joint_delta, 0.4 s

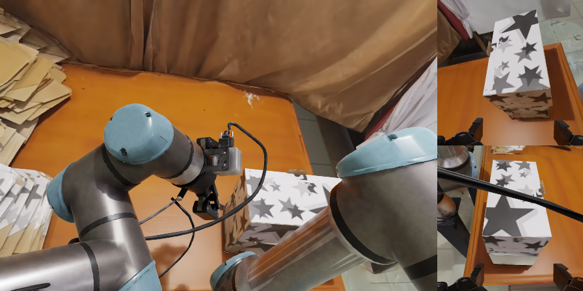R joints 20 -79 84 -62 -78 19, 319 -602 281, 2 57 -82, 100 -4 0, 87. L joints 22 -99 123 -152 -92 -151, 320 -170 278, 20 -58 -79, -96 4 -27, 87. Camera 0 2 855, 57 -24 -78, -7 -97 24

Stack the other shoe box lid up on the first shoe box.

R498501493506500499501 L500495496509500500499
